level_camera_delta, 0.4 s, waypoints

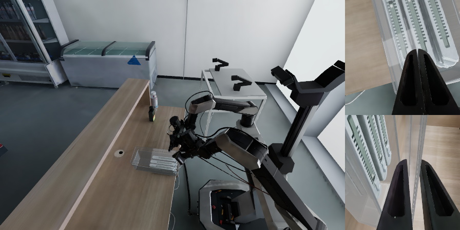R -15 757 603, -39 21 -90, -8 -98 -19, 8. L 9 694 513, -65 70 29, 41 0 91, 0. Camera 864, 0 62 78, 100 0 0

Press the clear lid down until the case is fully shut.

R498517495500498500492 L480515507503508505500
